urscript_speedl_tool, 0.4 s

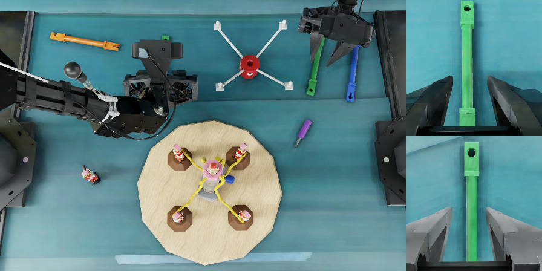R 275 735 397, -11 90 -42, -97 0 26, 32. L -84 736 364, 2 64 77, 100 -1 -1, 33. Camera 775, 1 96 28, 100 -1 0

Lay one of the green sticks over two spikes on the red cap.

speedl(in_tool([-0.002, 0.000, 0.054, 0.00, 0.00, 0.00]), a=5) # right
rq_move(136) # right
speedl(in_tool([0.000, 0.000, 0.000, 0.00, 0.00, 0.00]), a=5) # left
rq_move(136) # left
